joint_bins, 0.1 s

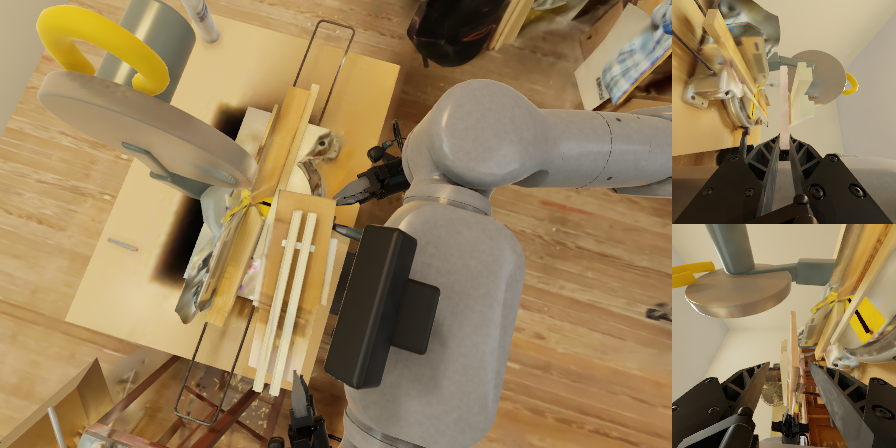R joints 7 72 -73 -125 84 30 55, 137 -157 215, 77 64 3, 2 2 -100, 45. L joints 26 16 56 -117 -107 3 -69, 109 174 209, 48 -88 -1, 1 0 100, 9. Camera 96 -8 848, 5 -16 -99, -96 -29 0

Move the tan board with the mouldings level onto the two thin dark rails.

122 127 132 134 126 127 140 146 130 134 129 129 129 127 123 0
